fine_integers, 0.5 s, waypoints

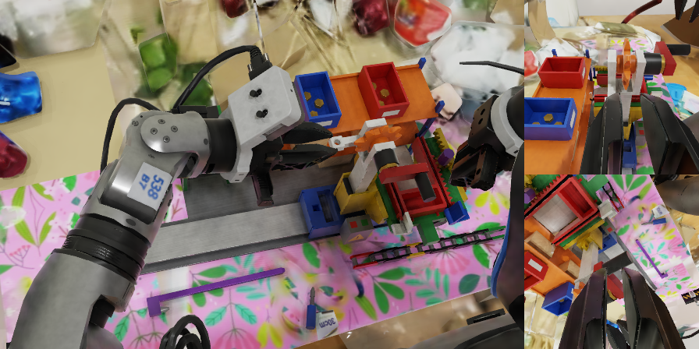R 197 -100 234, 9 16 -98, -80 60 3, 10. L 268 5 209, -4 -96 -29, -100 4 -1, 14. Camera 20 194 715, 40 -21 -89, -28 -95 10
19709,-10007,23368,-13236,26737,1578,1021,26804,512,20931,13801,-14480,10345,1423

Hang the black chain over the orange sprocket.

19470,-12162,22776,-9452,28770,3465,3564,26831,547,20952,13809,-14471,10343,1410
